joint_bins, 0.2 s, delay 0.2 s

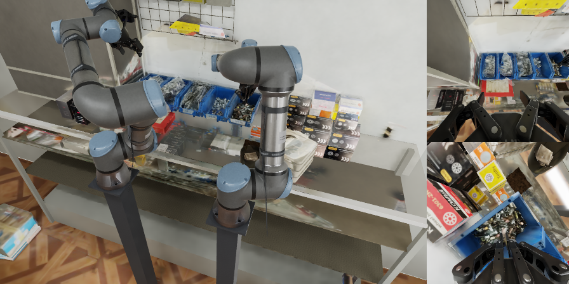R joints -67 -108 -95 -67 90 148, 594 -162 147, -1 -1 -100, -82 57 0, 9. L joints -45 -54 -110 -85 69 41, 383 333 421, 49 -2 -87, 0 -100 2, 87. Camera -696 -447 978, 72 26 -65, 34 -94 0

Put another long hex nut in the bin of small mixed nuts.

128 127 127 129 128 128 76 128 128 128 128 128 128 255
